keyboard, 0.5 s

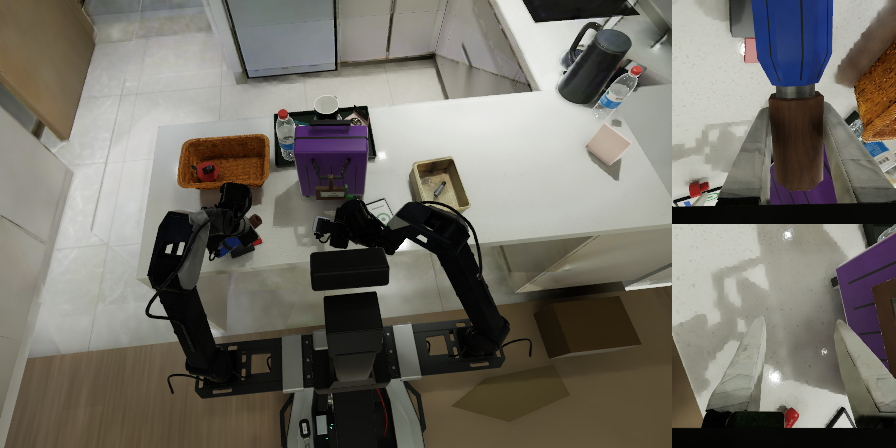R -54 972 505, -62 58 53, 22 -52 83, 49. L -276 953 481, -4 91 41, -58 -36 73, 34. Camera 1065, -2 89 46, 100 2 0

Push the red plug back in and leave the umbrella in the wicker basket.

R> d75 f19 s22 k22 e32 j7 z2 L> x34
